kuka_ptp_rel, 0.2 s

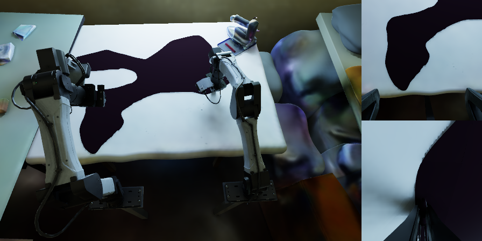R joints 9 150 135 -69 -1 -104, 518 -182 14, 10 3 -99, 91 39 10, 9. L joints 13 76 99 -85 7 12, 271 310 322, 48 -1 -88, -2 -100 0, 98. Camera -148 29 908, 48 -3 -88, -5 -100 1

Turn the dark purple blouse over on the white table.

R: PTP_REL {A1 0.01, A2 -0.08, A3 -0.15, A4 0.09, A5 0.00, A6 0.00}
R: GRIP(0.0)
L: GRIP(93.9)
